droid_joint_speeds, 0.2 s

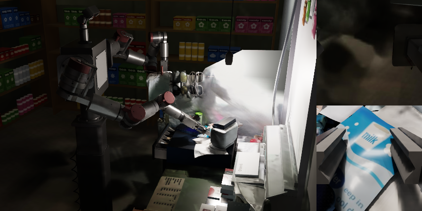R joints 155 -97 -134 -46 6 53 43, 609 10 27, 78 29 -56, 34 -94 -1, 41. L joints 35 47 -65 -114 -80 129 -68, 325 457 127, 2 -3 -100, -1 -100 2, 82. Camera 511 -1776 832, -10 93 -34, 99 10 0

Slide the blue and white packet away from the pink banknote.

[-0.25, 0.19, 0.34, -0.25, 0.13, -0.19, -0.61, 0.49, 0.00, 0.00, 0.00, 0.00, 0.00, 0.00, 0.00, 0.01]
